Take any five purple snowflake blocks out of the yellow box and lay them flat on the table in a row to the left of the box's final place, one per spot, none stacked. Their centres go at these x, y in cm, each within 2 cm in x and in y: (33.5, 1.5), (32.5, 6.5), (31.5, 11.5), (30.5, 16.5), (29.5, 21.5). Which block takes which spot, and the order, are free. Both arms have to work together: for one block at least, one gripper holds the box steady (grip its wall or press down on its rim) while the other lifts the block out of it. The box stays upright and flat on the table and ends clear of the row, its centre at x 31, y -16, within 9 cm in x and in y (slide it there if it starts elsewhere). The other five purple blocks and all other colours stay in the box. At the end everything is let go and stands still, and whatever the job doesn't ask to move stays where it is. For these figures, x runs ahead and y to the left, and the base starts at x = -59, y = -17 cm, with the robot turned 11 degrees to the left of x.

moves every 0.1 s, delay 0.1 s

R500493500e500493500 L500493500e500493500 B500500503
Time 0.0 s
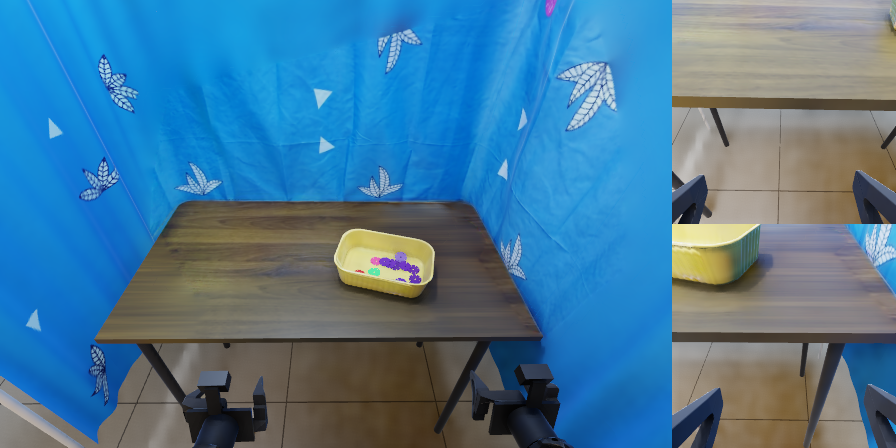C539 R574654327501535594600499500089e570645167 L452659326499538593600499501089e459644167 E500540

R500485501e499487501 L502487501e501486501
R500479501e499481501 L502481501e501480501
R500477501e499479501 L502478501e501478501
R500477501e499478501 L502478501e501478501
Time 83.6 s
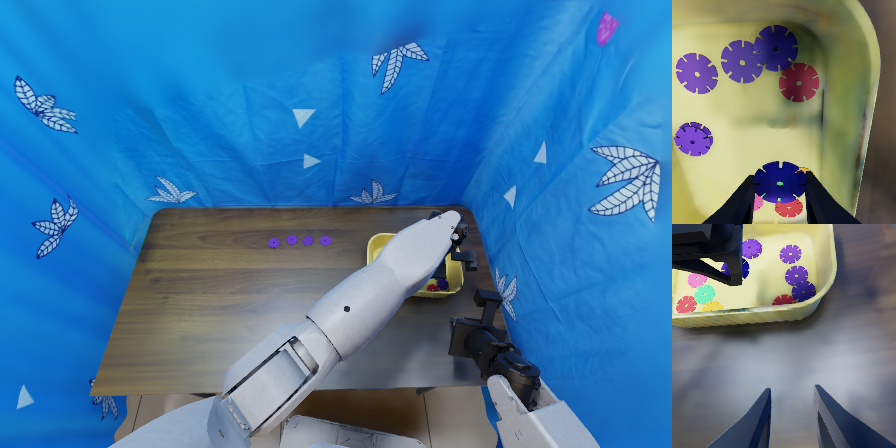C557 R566686302497575566599513489027e591640160 L553696335500600501487501401031e475642259 E510558

L500496501
L500497500
L500498500
hold
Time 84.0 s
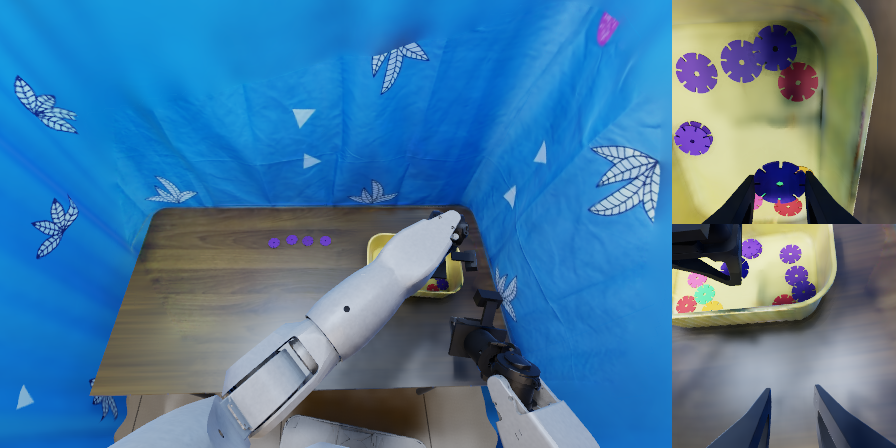C557 R566686302497575566599513489027e591640160 L553696335500600501487501401031e475642259 E510558

hold
L490499507
L481498513499498500500
L466498523500497500500
L455496532500496500500
L448495539501495500500
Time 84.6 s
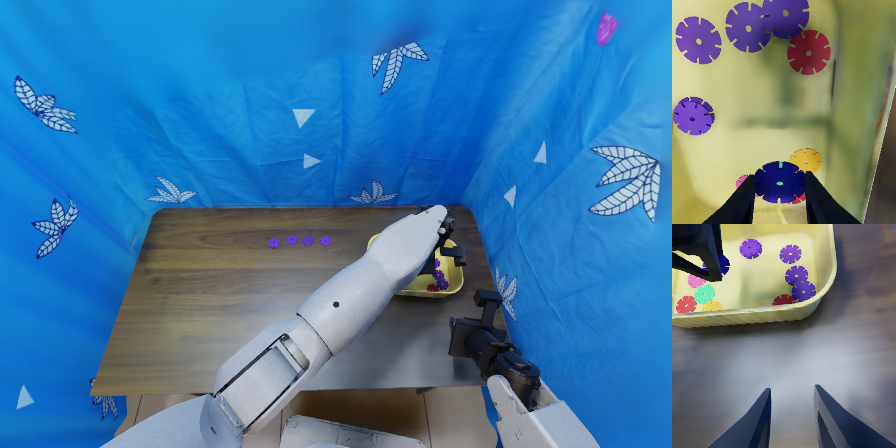C557 R566686302497575566599513489027e591640160 L545696339500600500489500401031e471642261 E510558

L445495541501494500500
L446495539500495500500
L446496538500495501500
L447505538500494501500
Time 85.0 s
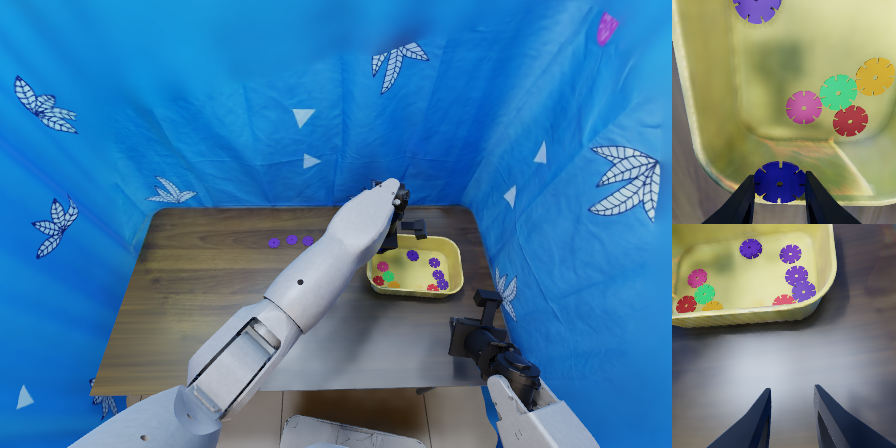C557 R566686302497575566599513489027e591640160 L527694352501600500496500400031e462641266 E510558

L449513537500494500500
L464527525500494500500
L478536514500495501500
L492532504e505497504
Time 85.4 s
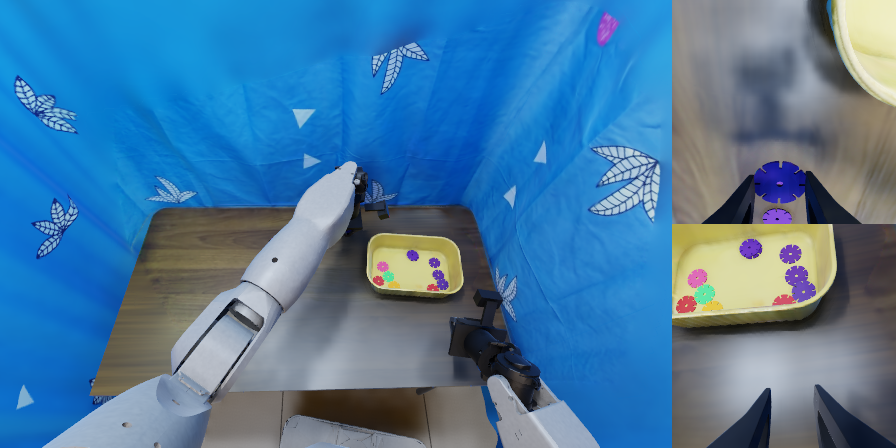C557 R566686302497575566599513489027e591640160 L505700369499600503506503400031e457638271 E510558

L504527496e507498502
L504515499
L504508500
L502501502
